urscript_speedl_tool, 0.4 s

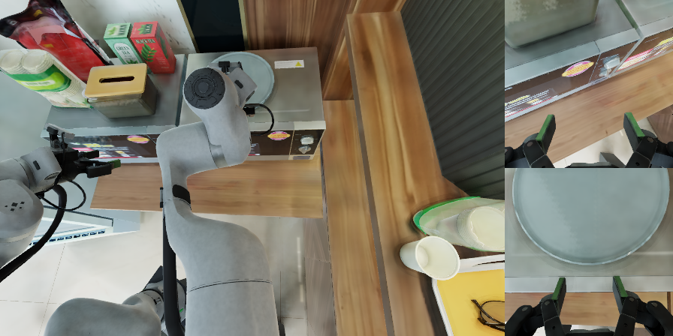R -108 608 389, -2 90 42, 100 2 1, 62. L -493 626 267, 34 78 52, 91 -13 -40, 86. Camera 956, -7 94 33, 100 8 0

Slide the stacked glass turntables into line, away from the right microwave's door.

speedl(in_tool([0.016, 0.007, -0.057, 0.00, 0.24, 0.00]), a=5) # right
rq_move(0) # right
speedl(in_tool([-0.001, 0.001, -0.004, 0.00, 0.00, 0.00]), a=5) # left
rq_move(1) # left
